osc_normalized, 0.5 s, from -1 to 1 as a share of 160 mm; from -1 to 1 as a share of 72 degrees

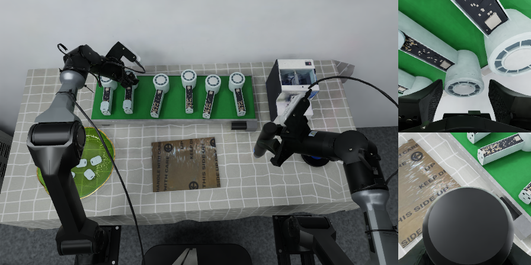R 227 -189 234, 42 54 -72, 78 -63 -1, 37. L 530 213 96, 35 -35 -87, 73 68 2, 66. Camera -9 7 857, 38 -3 -92, -5 -100 1

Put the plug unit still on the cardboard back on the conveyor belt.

[0.000, 0.000, 0.000, 0.000, 0.000, 0.000, 1.00, -0.025, -0.110, 0.210, 0.006, 0.008, 0.030, -0.37]
